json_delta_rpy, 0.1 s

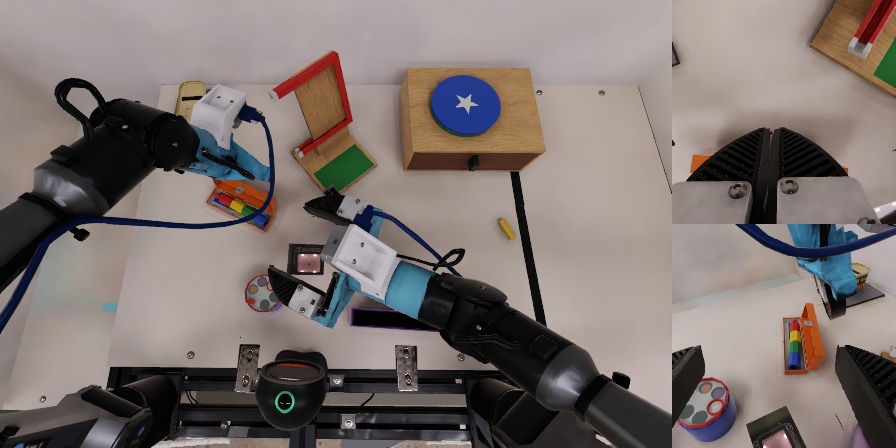R 241 34 160, 41 85 -34, 90 -43 0, 92. L 394 142 83, 33 -12 -94, -34 -94 0, 0. Camera 142 -26 585, 28 1 -96, 0 -100 -1

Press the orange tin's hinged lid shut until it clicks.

{"right": {"grip": 0.99}, "left": {"position": {"x": 0.3, "y": 0.1, "z": -8.9}, "rotation": {"roll": 0.0, "pitch": 0.3, "yaw": 0.3}}}
